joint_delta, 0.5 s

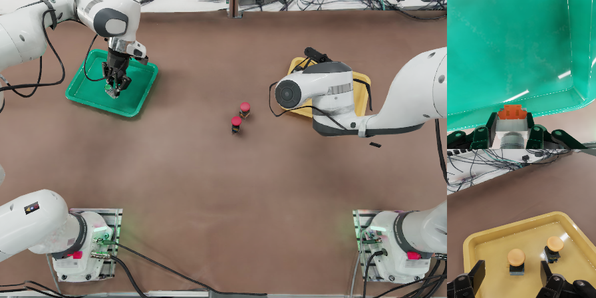R joints 63 13 -23 -129 -64 129 130, 510 -287 168, 57 -49 -66, -65 -76 0, 68. L joints 30 65 -62 -84 57 73 -3, 536 482 71, -49 40 -77, -63 -78 -1, 36. Camera -12 32 936, 33 2 -95, 0 -100 -2

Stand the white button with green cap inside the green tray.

R500500500500500500500501 L483526522518520512518464
